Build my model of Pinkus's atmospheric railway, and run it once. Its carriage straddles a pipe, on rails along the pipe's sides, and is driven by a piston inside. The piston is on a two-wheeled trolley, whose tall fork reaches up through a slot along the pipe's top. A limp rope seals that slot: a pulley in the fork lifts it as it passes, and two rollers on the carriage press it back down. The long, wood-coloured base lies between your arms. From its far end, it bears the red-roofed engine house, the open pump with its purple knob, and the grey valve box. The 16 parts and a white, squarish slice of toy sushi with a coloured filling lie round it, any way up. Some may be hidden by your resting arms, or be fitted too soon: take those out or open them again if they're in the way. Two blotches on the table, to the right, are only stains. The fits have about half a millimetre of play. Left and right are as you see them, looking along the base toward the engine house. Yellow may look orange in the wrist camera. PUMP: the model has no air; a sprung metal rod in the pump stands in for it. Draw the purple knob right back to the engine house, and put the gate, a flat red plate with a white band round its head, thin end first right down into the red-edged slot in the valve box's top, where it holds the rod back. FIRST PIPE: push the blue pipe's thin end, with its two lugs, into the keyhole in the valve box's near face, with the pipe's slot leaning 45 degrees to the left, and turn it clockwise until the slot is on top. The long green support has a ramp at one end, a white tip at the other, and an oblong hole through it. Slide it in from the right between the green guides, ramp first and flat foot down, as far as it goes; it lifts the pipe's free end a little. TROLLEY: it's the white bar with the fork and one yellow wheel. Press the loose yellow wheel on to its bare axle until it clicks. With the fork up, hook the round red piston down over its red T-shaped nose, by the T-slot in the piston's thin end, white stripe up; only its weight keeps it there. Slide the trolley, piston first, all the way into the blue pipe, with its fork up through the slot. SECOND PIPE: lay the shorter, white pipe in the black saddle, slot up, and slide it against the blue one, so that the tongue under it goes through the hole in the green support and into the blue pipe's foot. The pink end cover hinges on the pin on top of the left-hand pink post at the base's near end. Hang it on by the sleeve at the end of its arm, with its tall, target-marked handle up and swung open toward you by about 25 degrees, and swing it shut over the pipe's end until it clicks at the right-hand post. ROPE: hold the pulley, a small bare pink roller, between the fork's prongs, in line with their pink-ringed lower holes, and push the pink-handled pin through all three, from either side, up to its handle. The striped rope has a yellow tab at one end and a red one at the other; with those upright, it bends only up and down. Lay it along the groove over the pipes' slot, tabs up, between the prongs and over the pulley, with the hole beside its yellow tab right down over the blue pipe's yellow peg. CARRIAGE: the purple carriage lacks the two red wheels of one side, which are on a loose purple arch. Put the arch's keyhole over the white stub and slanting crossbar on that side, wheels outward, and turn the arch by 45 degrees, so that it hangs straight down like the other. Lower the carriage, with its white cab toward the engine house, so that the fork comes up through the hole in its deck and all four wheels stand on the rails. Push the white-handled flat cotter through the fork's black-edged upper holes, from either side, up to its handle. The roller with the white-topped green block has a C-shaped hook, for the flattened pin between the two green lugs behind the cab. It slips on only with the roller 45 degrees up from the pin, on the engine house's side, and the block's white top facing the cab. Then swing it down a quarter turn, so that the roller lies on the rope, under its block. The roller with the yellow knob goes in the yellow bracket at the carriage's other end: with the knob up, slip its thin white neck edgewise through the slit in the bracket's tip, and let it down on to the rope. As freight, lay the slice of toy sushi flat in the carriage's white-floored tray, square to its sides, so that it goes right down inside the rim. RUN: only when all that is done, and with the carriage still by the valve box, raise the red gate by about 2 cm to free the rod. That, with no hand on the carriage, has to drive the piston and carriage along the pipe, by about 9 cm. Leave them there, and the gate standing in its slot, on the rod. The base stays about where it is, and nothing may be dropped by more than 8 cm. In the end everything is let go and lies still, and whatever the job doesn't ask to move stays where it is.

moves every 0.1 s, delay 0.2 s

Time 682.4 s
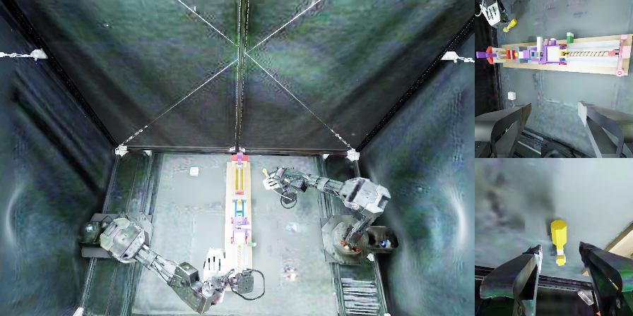C563 R548791367490596525408501461039 L489731274515586549500450587056

R501502498
hold
hold
hold
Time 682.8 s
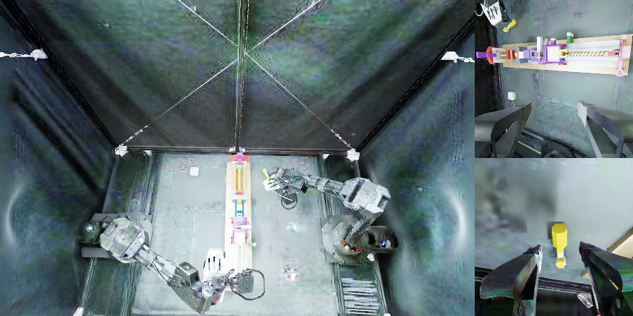C563 R548791366490596525408501460039 L489731274515586549500450587056

R499505501
R498508502500500501500
R498512503
R498512503500499501500
R500512504
R500511503
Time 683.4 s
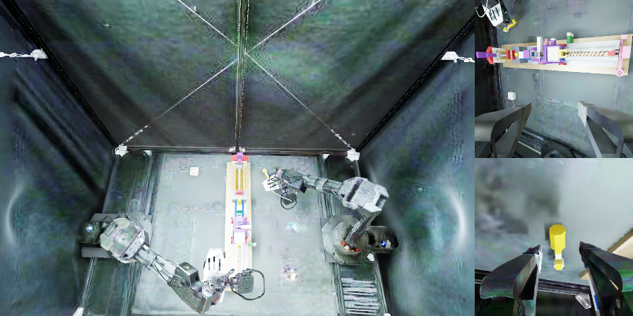C563 R547793367489596526409500459039 L489731274515586549500450587056

R501509503
R502508503
R501508503
R501508504
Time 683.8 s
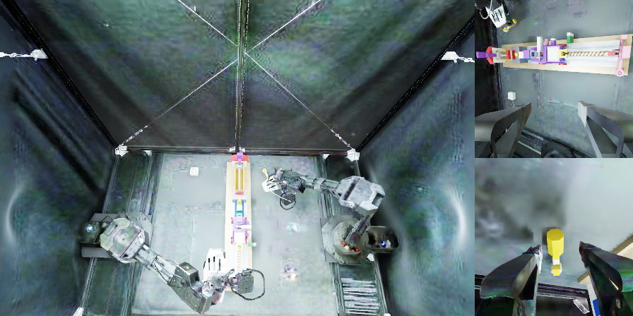C563 R546796367488596526409500457039 L489731274515586549500450587056

R501508505500501501500
R502507505
R502507505
R502507504
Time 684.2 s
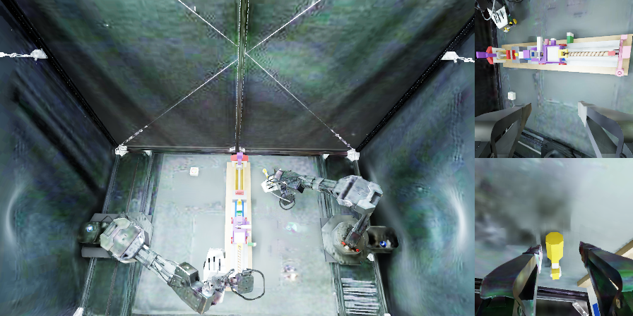C563 R546798367487596526410499457039 L489731274515586549500450587056

R502507503
R502507504
R502507504
R502507504
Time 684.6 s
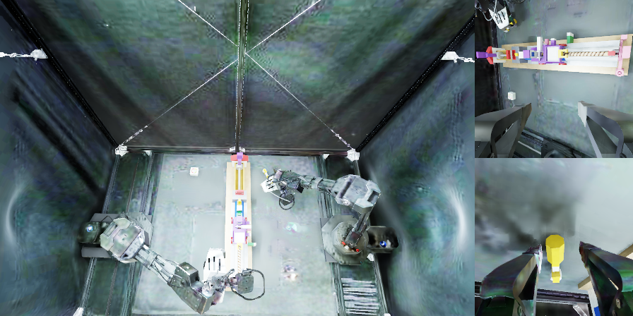C563 R546800368487596526410499457039 L489731274515586549500450587056

R502507505
R502506505
R502504505
R502503504
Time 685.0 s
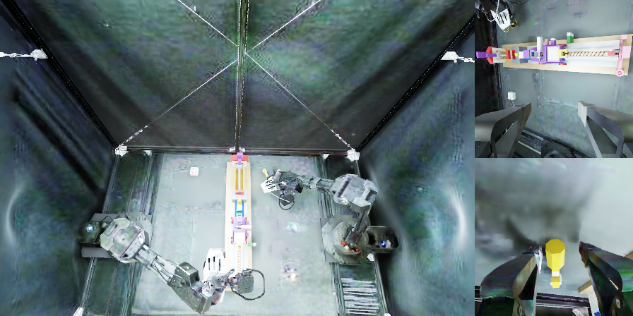C563 R546802368487596526410499456039 L489731274515586549500450587056

R501502504
R502502504
R501500503
R500500502
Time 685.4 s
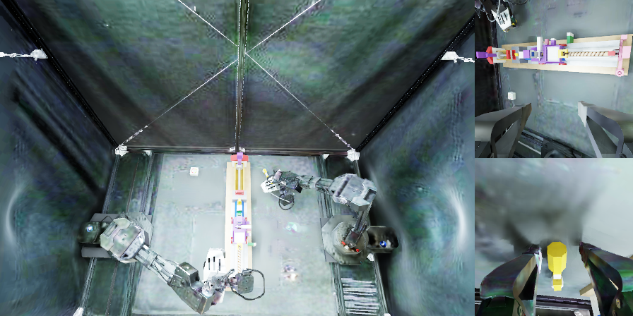C563 R546802368487596525410499457039 L489731274515586549500450587056

hold
R499499502
R498499501
hold
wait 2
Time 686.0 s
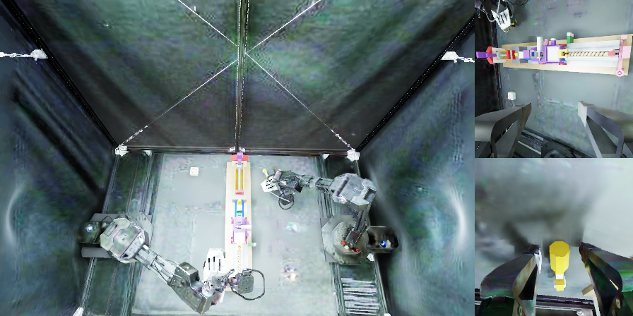C563 R546803369487596526409499458039 L489731274515586549500450587056

hold
R500500500500500500461
R500500500500499500461
R500500500500499500474
R501500500500499500482
